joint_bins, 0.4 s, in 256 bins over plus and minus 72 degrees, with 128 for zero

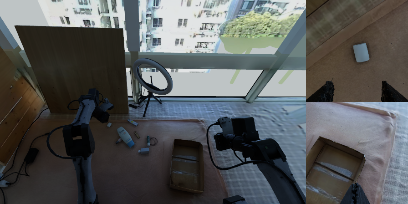R joints 11 60 72 -63 -1 -1, 262 -254 278, 60 15 -78, 22 -98 -2, 2. L joints 7 134 122 -66 8 41, 507 348 96, 23 -12 -97, -58 -81 -4, 49. Camera -89 73 902, 68 -4 -73, -3 -100 3

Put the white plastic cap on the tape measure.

128 128 128 128 128 128 6 128 128 128 128 128 128 132
